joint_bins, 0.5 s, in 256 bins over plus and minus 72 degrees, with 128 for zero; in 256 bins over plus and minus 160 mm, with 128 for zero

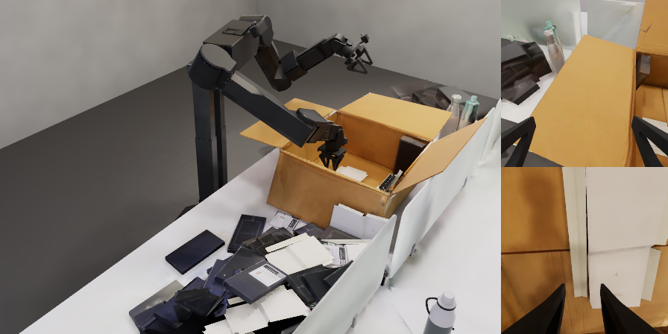R joints -59 -5 109 -62 -67 -7 64, 501 101 68, 6 -4 -100, 95 -31 7, 37. L joints 8 -37 24 110 43 -6 -71, 543 443 387, 85 0 -53, -1 -100 -1, 99. Torso joints 20. Base. Camera 837 -1622 1249, -31 77 -56, 93 38 0

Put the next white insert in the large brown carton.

112 138 113 95 123 118 152 97 128 128 128 128 128 128 128 253 128 128 128 128
